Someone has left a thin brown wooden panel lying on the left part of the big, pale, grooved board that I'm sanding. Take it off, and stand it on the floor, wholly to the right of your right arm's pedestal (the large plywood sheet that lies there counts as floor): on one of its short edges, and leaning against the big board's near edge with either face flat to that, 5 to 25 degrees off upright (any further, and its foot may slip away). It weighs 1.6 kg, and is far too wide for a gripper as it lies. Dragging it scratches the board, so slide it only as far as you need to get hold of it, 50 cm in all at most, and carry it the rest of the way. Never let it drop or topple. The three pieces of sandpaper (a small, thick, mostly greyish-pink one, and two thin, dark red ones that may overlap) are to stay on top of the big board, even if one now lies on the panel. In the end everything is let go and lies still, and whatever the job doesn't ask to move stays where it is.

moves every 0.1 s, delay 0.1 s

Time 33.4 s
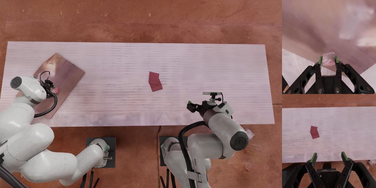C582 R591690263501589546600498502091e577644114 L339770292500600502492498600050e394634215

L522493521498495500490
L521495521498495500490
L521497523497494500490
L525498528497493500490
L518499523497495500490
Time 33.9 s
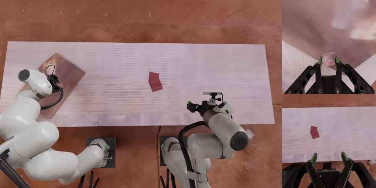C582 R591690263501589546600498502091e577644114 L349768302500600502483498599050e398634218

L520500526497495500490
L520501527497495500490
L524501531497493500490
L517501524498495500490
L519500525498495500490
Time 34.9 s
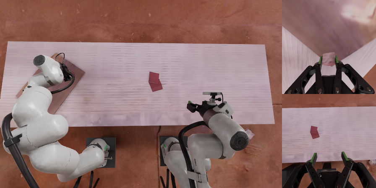C582 R591690263501589546600498502091e577644114 L368768323501600502468498595050e403640227

L523500531497493501490
L516500524497495501490
L518500526497495501490
L518501528497495501490
L522500532497493501490
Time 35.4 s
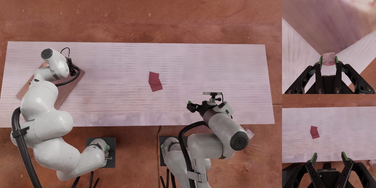C582 R591690263501589546600498502091e577644114 L378768333501600502460499592050e406643232

L515500525497495501490
L517501527498495501490
L519502529498494501490
L522502533498493501490
L516502526497495502490
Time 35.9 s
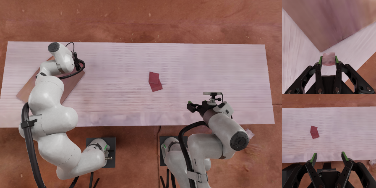C582 R591690263501589546600498502091e577644114 L387768343502600502453499588050e409649238

L517508527497495502490
L514513525497495502490
L512515525498495502490
L510514523498496502490
L503515516498497502490
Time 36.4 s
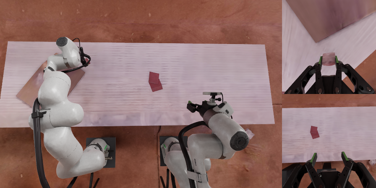C582 R591690263501589546600498502091e577644114 L396772352502600502447500585050e412656243

L498515509498498502490
L493514504498499502490
L492512502498500502490
L492509502
L493508503
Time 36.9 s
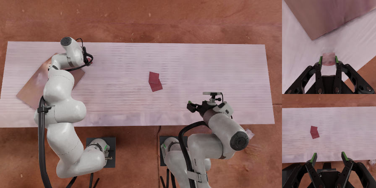C582 R591690263501589546600498502091e577644114 L397777354502600501446501584050e412661246

L494508503
L494509504
L493507504
L493504504
L493502504
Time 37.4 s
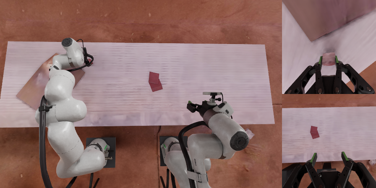C582 R591690263501589546600498502091e577644114 L397780354502600500446501584050e412662247

L493500504500500502540
L493499504500500502540
L494499504500500502540
L494500503500500502529
L494500503500500502516
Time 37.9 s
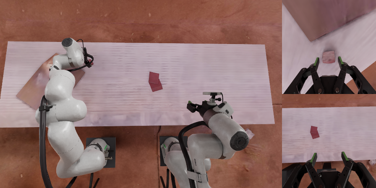C582 R591690263501589546600498502091e577644114 L397780354502600500446501584088e412663247

L494500503
L494500503
L494500503
L495500503
L497500502
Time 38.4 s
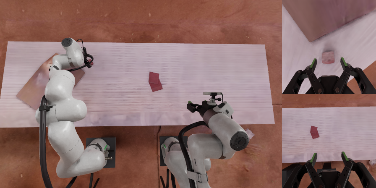C582 R591690263501589546600498502091e577644114 L396780354501600500446500584091e412663247

hold
hold
hold
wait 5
L498486499
L497471499
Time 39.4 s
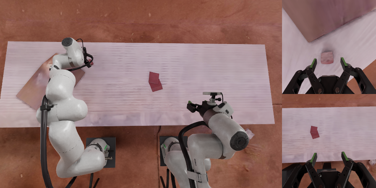C582 R591690263501589546600498502091e577644114 L395780355500600500446500584091e412663247

L482471502499495500500
L468475503499490500500
L458483504499487500500
L453493505500485499500
L453500508500484498500
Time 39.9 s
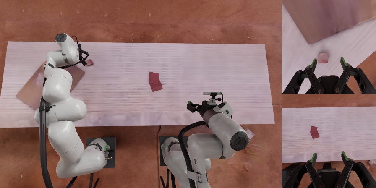C582 R591690263501589546600498502091e577644114 L385772356498600499437499578091e410664247

L453506510501484497500
L469508510501489497500
L469508511501489498500
L471507511501489498500
L470505511501489498500
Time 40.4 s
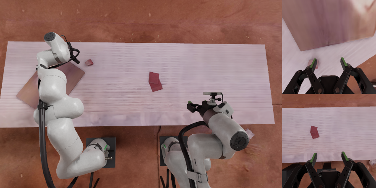C582 R591690263501589546600498502091e577644114 L370773358498600499425499566091e405671249

L471504511501490498500
L477503509501492498500
L482507508501493498500
L487509506501495498500
L490511505501496498500
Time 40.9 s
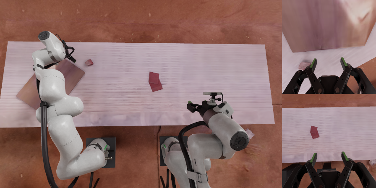C582 R591690263501589546600498502091e577644114 L362775360498600499419499559091e402679250

L491511504501497498500
L491510503501497498500
L491508503501497498500
L491507503501497497500
L492506502501497497500
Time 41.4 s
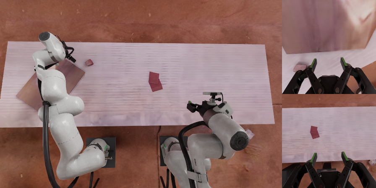C582 R591690263501589546600498502091e577644114 L360778361498600499418499557091e401684251

L493504502501497498500
L495503502501498498500
L496501501
L497500501
L497499500
